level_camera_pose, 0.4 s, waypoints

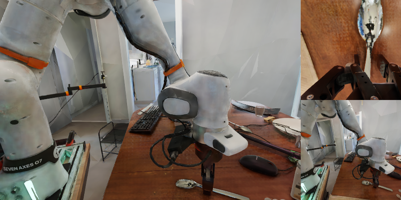R 146 389 360, 0 100 0, 36 0 93, 35. Camera 407, -2 28 96, 100 7 0
R536597340500600500536500593035

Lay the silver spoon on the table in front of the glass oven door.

R537598340499600500536500593032
